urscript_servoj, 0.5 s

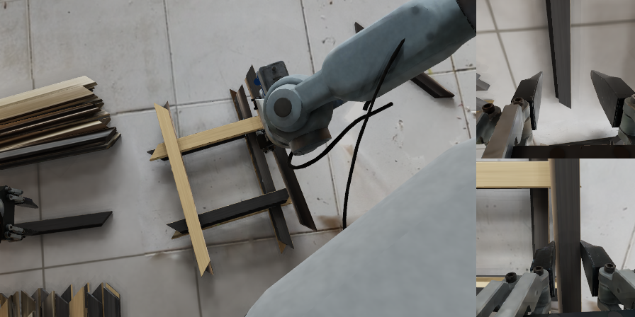R joints -5 44 -82 105 137 5 55, 301 -182 107, 8 -3 -100, -29 -96 0, 23. L joints 20 -51 35 -58 -159 18 -67, 461 265 90, -12 -20 -97, 85 -53 1, 45. Camera 113 50 1188, 19 -14 -97, -60 -80 0
servoj([-0.0820, 0.7624, -1.4281, 1.8269, 2.3914, 0.0936, 0.9650]) # right
rq_move(197) # right
servoj([0.3428, -0.8987, 0.6084, -1.0152, -2.7693, 0.3214, -1.1773]) # left
rq_move(143) # left

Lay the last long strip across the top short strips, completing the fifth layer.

servoj([-0.1185, 0.8584, -1.3992, 1.7966, 2.4205, 0.1891, 1.0117]) # right
rq_move(255) # right
servoj([0.4022, -0.9871, 0.4888, -0.8456, -2.6848, 0.3897, -1.1494]) # left
rq_move(139) # left
